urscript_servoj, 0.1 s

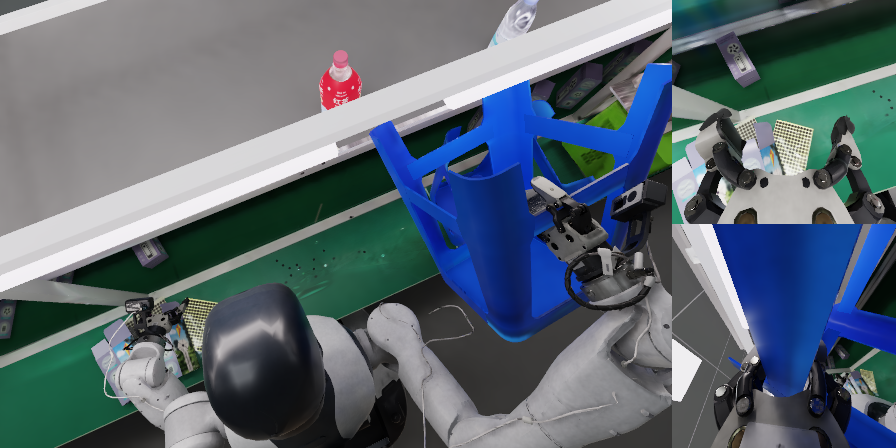R joints -31 85 47 -83 127 37 70, 151 -484 851, 99 9 -12, -12 -5 -99, 39. L joints 110 -79 -123 -133 51 -30 -61, 354 349 222, 78 -22 -59, -28 -96 -2, 120. Camera 101 -136 1336, 24 -10 -97, -40 -92 0
servoj([-0.5438, 1.4837, 0.8196, -1.4456, 2.2079, 0.6407, 1.2183]) # right
rq_move(172) # right
servoj([1.9139, -1.3840, -2.1417, -2.3272, 0.8911, -0.5282, -1.0658]) # left
rq_move(0) # left

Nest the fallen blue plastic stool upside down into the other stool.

servoj([-0.5075, 1.3444, 0.8114, -1.3335, 2.2009, 0.5254, 1.1497]) # right
rq_move(255) # right
